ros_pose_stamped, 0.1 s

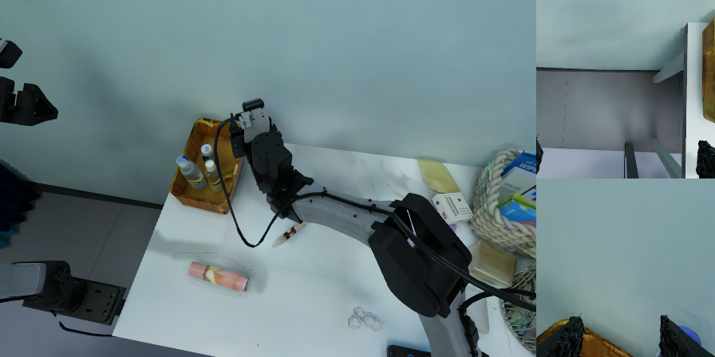R 430 87 211, 86 51 -2, 51 -86 1, 48. L 275 446 323, 49 1 -87, 2 -100 1, 94. Camera -5 -52 710, 49 9 -87, 18 -98 0
right_pose: {position: {x: 0.4304, y: 0.0874, z: 0.2115}, orientation: {x: -0.687, y: -0.193, z: -0.676, w: 0.181}}
right_gripper: {position: 0.0482}
left_pose: {position: {x: 0.2750, y: 0.4463, z: 0.3225}, orientation: {x: 0.967, y: 0.013, z: 0.255, w: 0.001}}
left_gripper: {position: 0.0940}

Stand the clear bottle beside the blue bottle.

right_pose: {position: {x: 0.3891, y: 0.1037, z: 0.2067}, orientation: {x: -0.707, y: -0.227, z: -0.643, w: 0.186}}
right_gripper: {position: 0.0468}
left_pose: {position: {x: 0.2750, y: 0.4463, z: 0.3226}, orientation: {x: 0.967, y: 0.013, z: 0.255, w: 0.001}}
